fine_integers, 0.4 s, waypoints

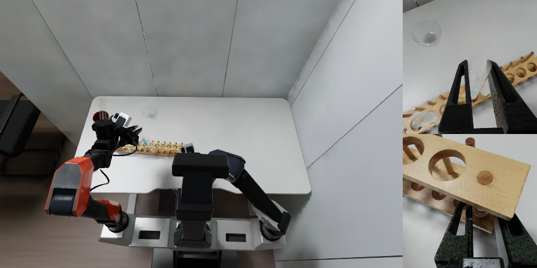R 331 58 44, 80 33 -50, 37 -93 -1, 16. L 338 257 240, 79 -39 -47, -44 -90 1, 17. Camera -153 -19 1041, 51 1 -86, 4 -100 2
33059,5766,4420,-25158,-4812,-14544,1649,33802,25708,23990,24386,-5644,14670,1697

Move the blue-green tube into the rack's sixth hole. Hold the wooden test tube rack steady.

33095,5754,4414,-25237,-4913,-14558,540,33281,26186,18490,24111,-5261,14701,324
